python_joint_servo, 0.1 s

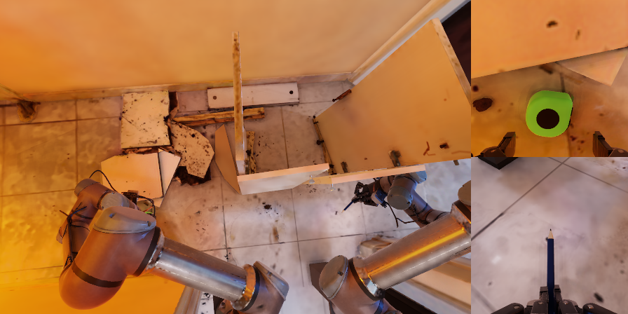R joints 38 -35 118 -144 -91 2, 323 -403 53, -31 36 -88, 80 60 -3, 8. L joints -32 -158 -75 -224 256 66, 323 583 82, -28 3 -96, -15 -99 2, 87. Camera 406 214 1241, 14 -6 -99, -9 -99 5
right.servo_j([0.660, -0.604, 2.053, -2.516, -1.585, 0.040])
right.gripper.move(0.008)
left.servo_j([-0.566, -2.759, -1.311, -3.909, 4.468, 1.160])
left.gripper.move(0.087)

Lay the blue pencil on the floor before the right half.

right.servo_j([0.657, -0.578, 2.051, -2.555, -1.575, 0.036])
right.gripper.move(0.000)
left.servo_j([-0.562, -2.781, -1.302, -3.895, 4.467, 1.167])
left.gripper.move(0.088)
